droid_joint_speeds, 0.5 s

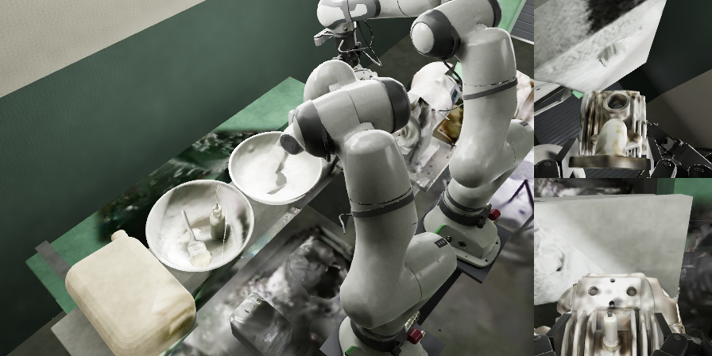R joints -13 29 -9 -89 -3 101 -21, 559 -462 199, -31 -3 -95, 1 -100 3, 75. L joints -16 33 -23 -112 -117 136 8, 510 -315 176, 18 -95 -25, 83 1 55, 65. Camera -53 671 1070, 44 -48 -76, -74 -67 0

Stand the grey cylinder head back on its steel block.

[0.02, 0.11, 0.00, 0.13, -0.02, -0.12, 0.04, 0.59, 0.02, 0.03, 0.00, 0.02, 0.05, -0.02, -0.11, 0.03]
